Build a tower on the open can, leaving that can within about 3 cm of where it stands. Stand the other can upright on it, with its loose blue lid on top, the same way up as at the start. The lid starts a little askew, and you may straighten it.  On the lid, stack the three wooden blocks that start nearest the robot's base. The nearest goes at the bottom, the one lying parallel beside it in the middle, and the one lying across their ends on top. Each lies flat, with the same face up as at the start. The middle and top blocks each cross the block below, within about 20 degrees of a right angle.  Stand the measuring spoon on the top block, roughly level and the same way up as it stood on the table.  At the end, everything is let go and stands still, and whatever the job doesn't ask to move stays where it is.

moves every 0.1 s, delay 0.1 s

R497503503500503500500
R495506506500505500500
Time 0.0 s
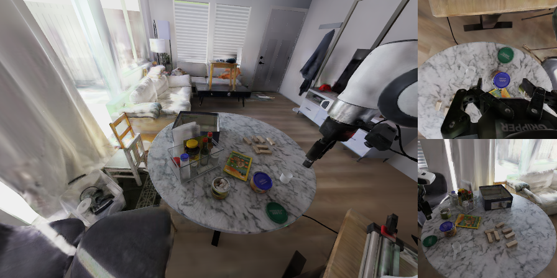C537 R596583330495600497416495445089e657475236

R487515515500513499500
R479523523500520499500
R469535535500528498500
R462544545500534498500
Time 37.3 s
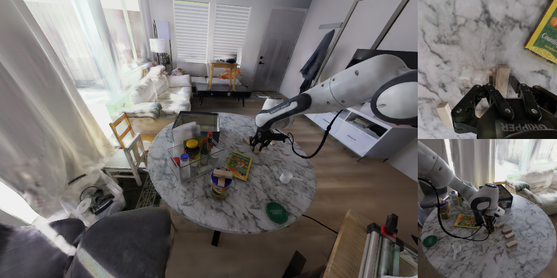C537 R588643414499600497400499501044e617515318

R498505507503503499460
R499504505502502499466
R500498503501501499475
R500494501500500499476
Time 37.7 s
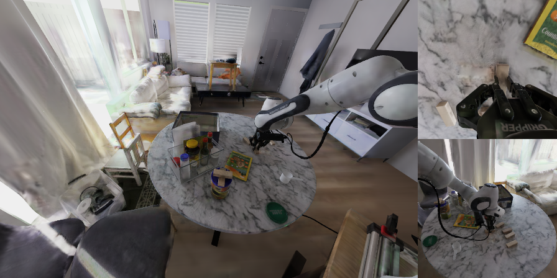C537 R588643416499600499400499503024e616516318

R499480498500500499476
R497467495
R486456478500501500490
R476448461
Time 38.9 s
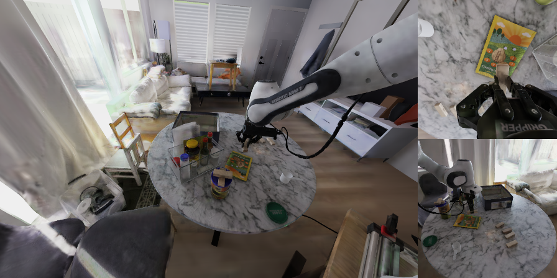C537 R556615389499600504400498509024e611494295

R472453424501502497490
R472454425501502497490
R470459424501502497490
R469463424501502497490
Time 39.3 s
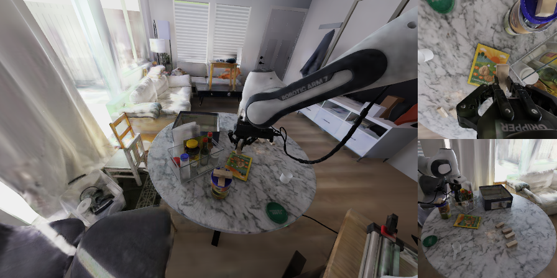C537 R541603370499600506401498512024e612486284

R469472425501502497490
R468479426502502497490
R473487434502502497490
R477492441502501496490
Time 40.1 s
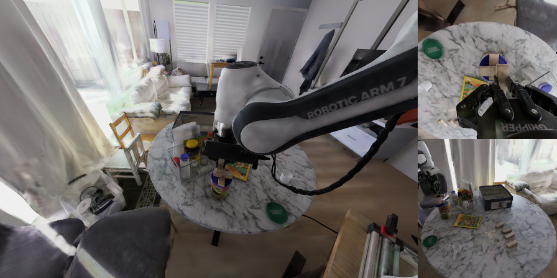C537 R518598336500600508402499517024e610483273

R509513499
R508506500
R508501500
R508498500
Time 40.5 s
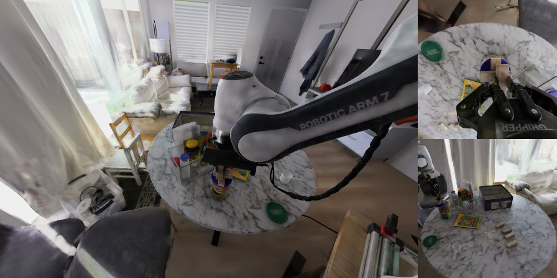C537 R518602335501600507402500518024e609484273

R508497500
R508497500
R508497499
R507497498
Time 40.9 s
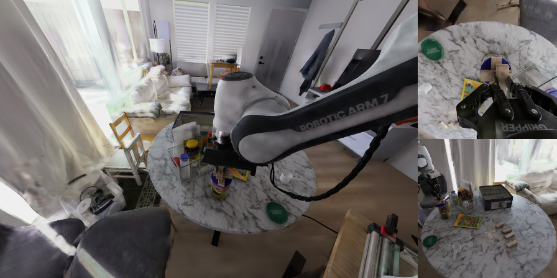C537 R518602336502600509401501517024e609484273

R506497498
R505497498
R503498498
R501498499
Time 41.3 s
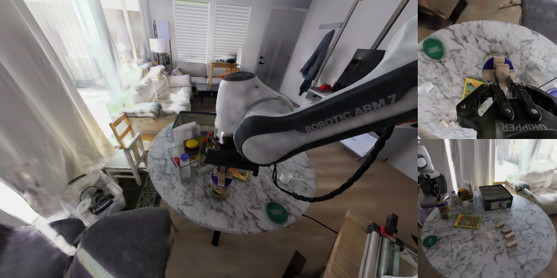C537 R520602335502600509401501516024e610483273

hold
hold
hold
hold
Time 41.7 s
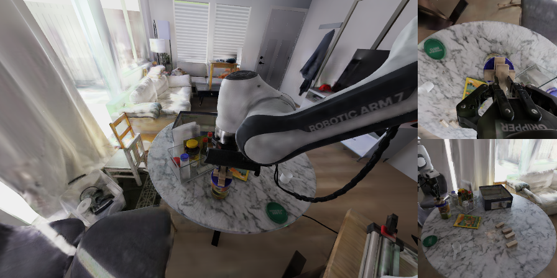C537 R520601335502600509401501516024e610483273

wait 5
R498504500
R498507500
R499508500500500500522
R499508500500500500522
R499507500500500500522
R498506500500500500515
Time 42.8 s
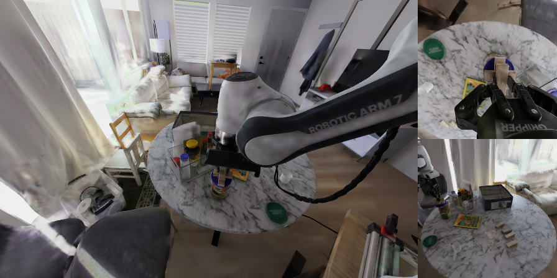C537 R520602335502600509401500516035e610483273

R498500501500500500506
R498494501
R501479501
R504464502
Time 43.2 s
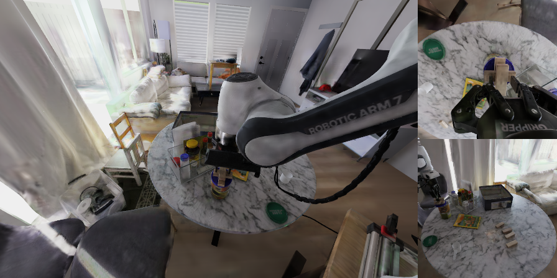C537 R520602335502600509401500516046e611483273

R529467508499488499500
R554474513498477498500
R578491517497467497507
R592505516496463497507
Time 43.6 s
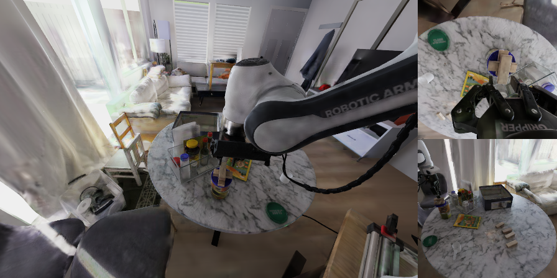C537 R526595339501599510400500504046e616480271

R593515514496461498510
R590521511496460500505
R586524509496459501506
R584524510496459501500
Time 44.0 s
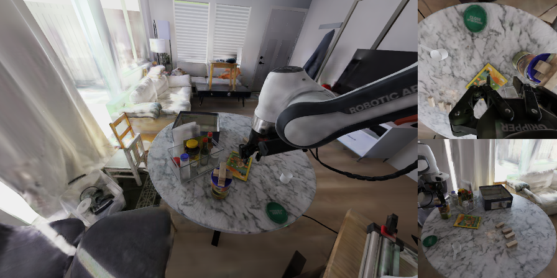C537 R554600347502600508405504468056e626476269

R583524511496459501505
R581523513496460501500
R580523514496460501505
R579523515497460501500
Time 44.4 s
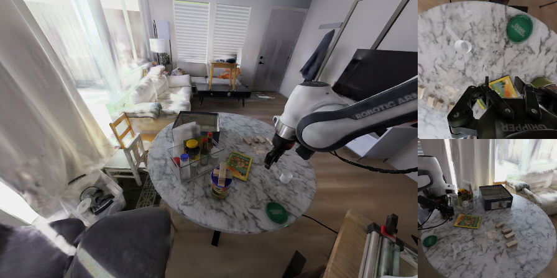C537 R580609352502600504425504433062e632475269

R575525516497460501505
R572528516497461502500
R552535514498465501505
R535542512498469501500
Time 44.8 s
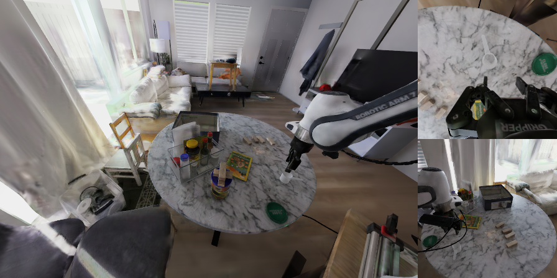C537 R604617356501600501456501410068e635476272

R516539508499479500500
R505533506499487500500
R499521506500493500500
R497510507500496501500
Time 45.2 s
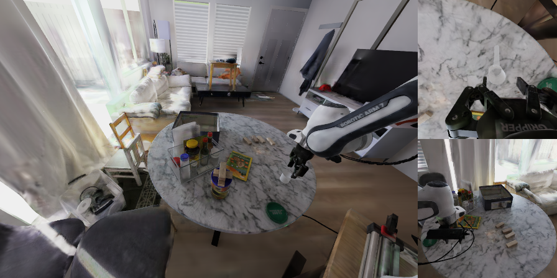C537 R611627356501600499474500403070e631478279

R497502509501497502500
R497498509
R498498509
R498498508
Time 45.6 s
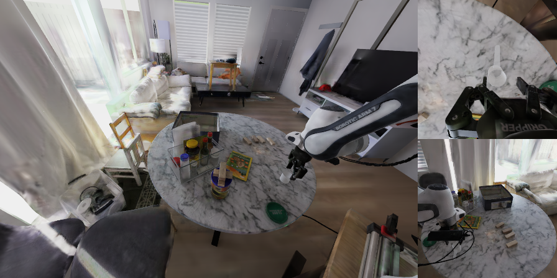C537 R610629356501600500476500403070e630479280

R499499507
R499500505
R500501503
hold
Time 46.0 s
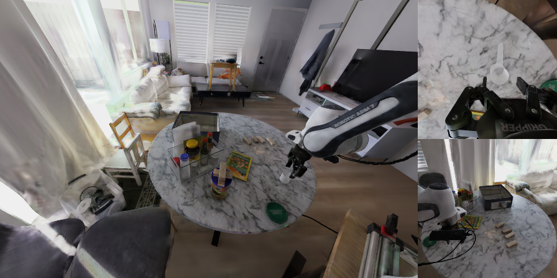C537 R610629358499600500477500403070e630479281

hold
hold
hold
hold
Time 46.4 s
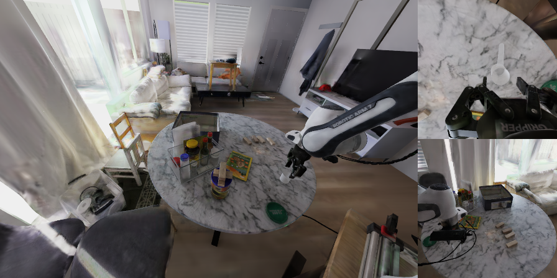C537 R610629358500600500477500403070e629480281

hold
R500502499
R500504499
R501507500
R502508500
R501516502
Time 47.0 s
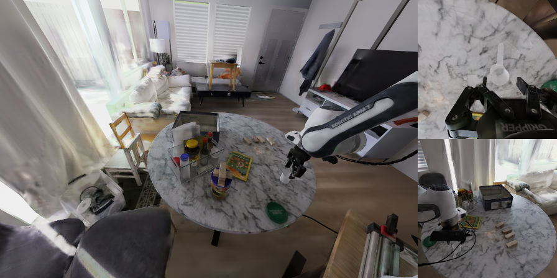C537 R610630358500600500477500403070e629480282

R501523503
R501526503
R501526502
R501519502
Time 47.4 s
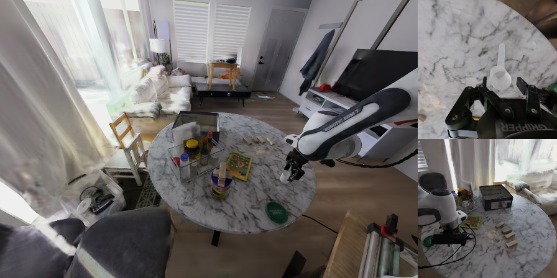C537 R610635358499600500477499403070e627482285

R501511502
R500504503
R500500503
R500499502501500500460
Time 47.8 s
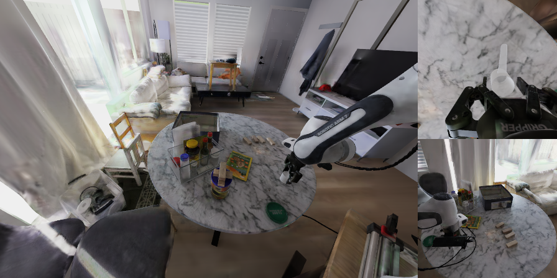C537 R610639358500600499477499403070e624484289

R500499501501500500460
R501499501500500500460
R501500500500500500460
R501495500500500500460
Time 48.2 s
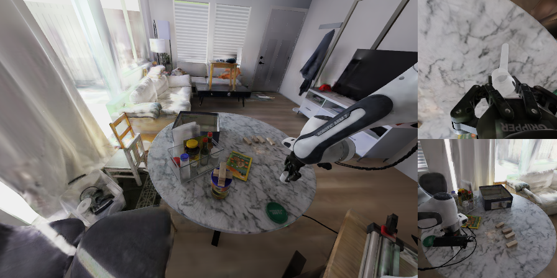C537 R610639358500600500477500403047e624484289

R500490499500500500460
R497476498500500500460
R494461497500501500460
R477448491500511500490
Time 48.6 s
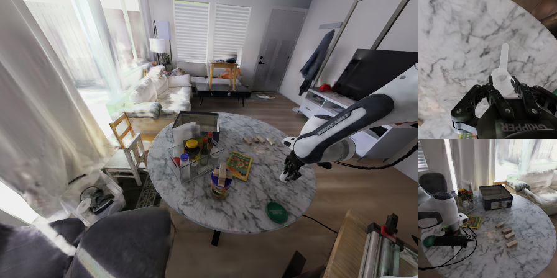C537 R610638359500600501478500403046e625483287

R460440484500522501490
R442438476500531501490
R434439472500535501490
R433442471500537501490
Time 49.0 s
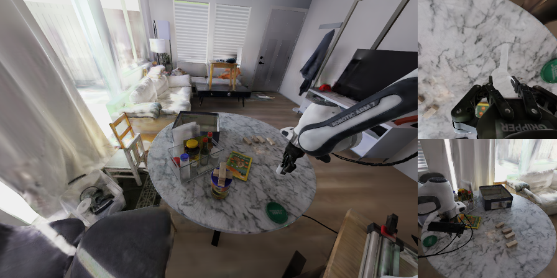C537 R598623358498600502459501409046e629478278

R434444472501538500490
R436445474501539500490
R437446475501539499490
R437446477501539499490
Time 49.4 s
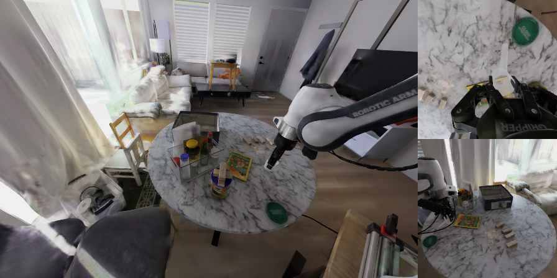C537 R575608351496600505429501429046e632475269

R437447478501539499490
R435453479501540498490
R433458479501540498490
R430469479501540497490
